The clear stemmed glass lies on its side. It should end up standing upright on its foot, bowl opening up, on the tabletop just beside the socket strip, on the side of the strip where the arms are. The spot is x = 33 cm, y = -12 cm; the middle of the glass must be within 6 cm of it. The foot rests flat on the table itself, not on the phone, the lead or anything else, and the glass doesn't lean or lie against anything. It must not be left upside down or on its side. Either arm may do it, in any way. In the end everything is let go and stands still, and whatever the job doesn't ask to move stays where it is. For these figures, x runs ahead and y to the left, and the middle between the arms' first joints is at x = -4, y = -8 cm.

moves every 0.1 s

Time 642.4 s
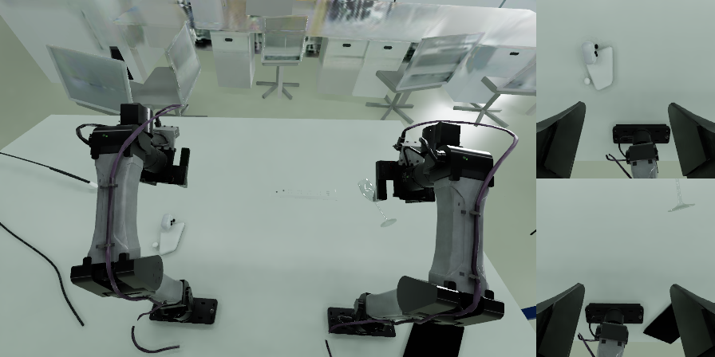C552 R599634343501588547600502495087 L435634351505589546599499489087

R507507512497499498460
R513513523495498496460
R518518531493497495473
R522519535494496493500
R525517534496496492500
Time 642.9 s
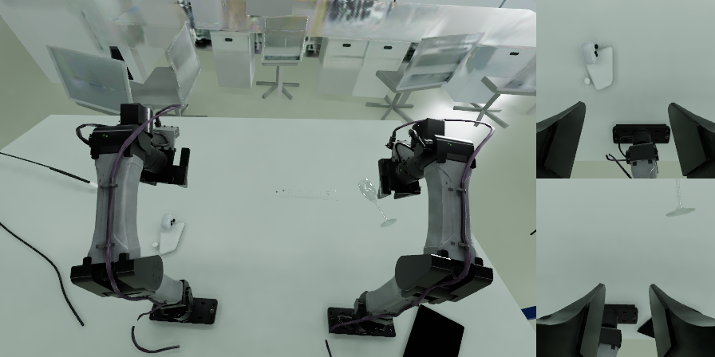C552 R602642352500593538600501497045 L435634351505589546599499489087

R525515532497496492500
R526518531496495492500
R526522531495495492500
R525523529495495492500
R525526527495495493500
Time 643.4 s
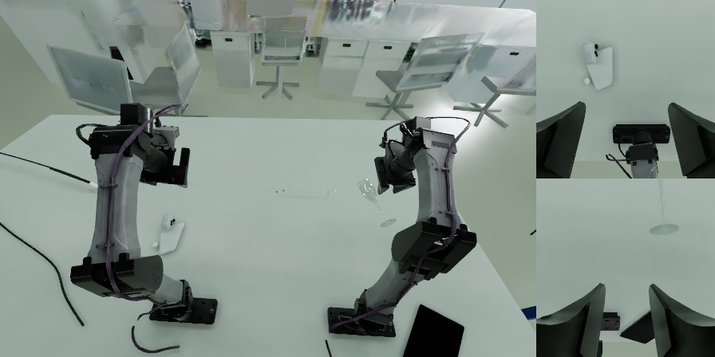C552 R610652363504595529600495503044 L435634351505589546599499489087

R525527526496495493500
R524527525496496493500
R524529524496496493500
R523532524495495493500
R523531522495495494500
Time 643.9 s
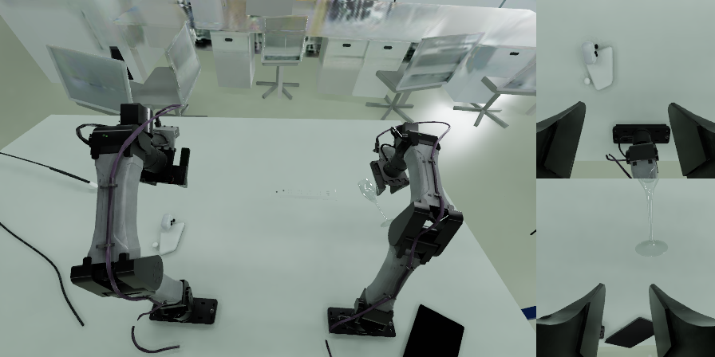C552 R616666372507597522599491509044 L435634351505589546599499489087

R523534520495496494500
R522535517496496494500
R521533514496496494500
R517525509496497495500
R514527504495497496500
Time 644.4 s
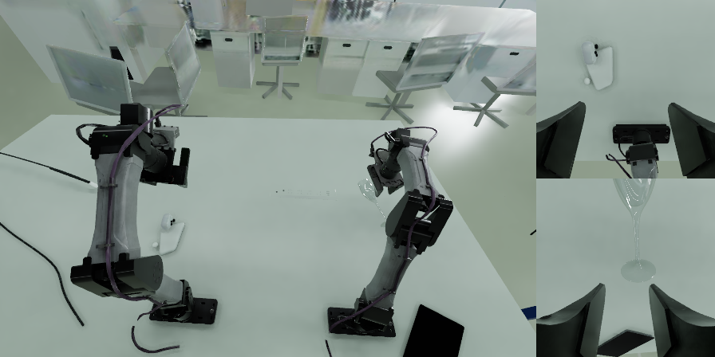C552 R621677378510598519598487513044 L435634351505589546599499489087

R512526501495498497500
R512526500495498498500
R511525499495498498500
R510524498495498498500
R509521497495499498500
